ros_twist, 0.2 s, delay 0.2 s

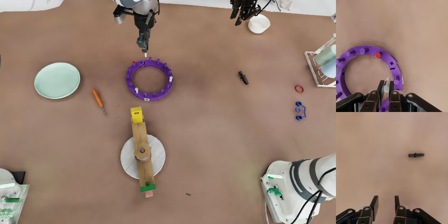R 551 -311 278, 5 -11 -99, -93 -37 -1, 32. L 540 24 117, -10 0 -100, 97 -24 -9, 13. Camera -3 7 706, 38 -11 -92, -4 -99 10

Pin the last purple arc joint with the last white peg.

right_twist: {linear: {x: -0.012, y: -0.128, z: -0.101}, angular: {x: 0.16, y: -0.02, z: -1.21}}
right_gripper: {position: 0.031}
left_twist: {linear: {x: -0.002, y: -0.001, z: -0.010}, angular: {x: 0.01, y: 0.01, z: 0.01}}
left_gripper: {position: 0.000}
